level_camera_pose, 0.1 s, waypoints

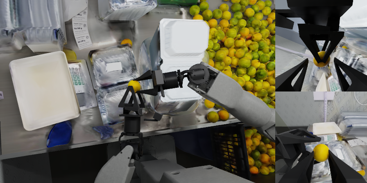R 128 661 122, -90 41 -13, -14 0 99, 38. L 118 667 108, 2 -8 100, 40 92 7, 74. Base. Camera 901, 19 97 15, 98 -20 0
R532665281410541487486500599038 L529667277502492600540592507074 B500500500

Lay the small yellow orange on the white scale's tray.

R532665281410542487486500599034 L529667281502492600540592507074
